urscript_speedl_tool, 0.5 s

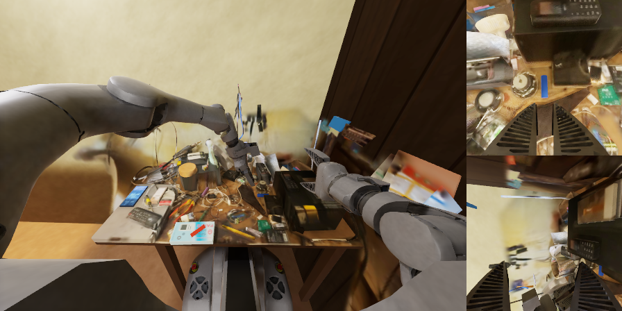R 264 296 430, -3 30 95, 0 95 -30, 119. L 99 487 570, 41 91 0, -2 0 -100, 26. Base. Camera 592, 0 50 87, 100 0 0

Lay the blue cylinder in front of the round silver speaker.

halt
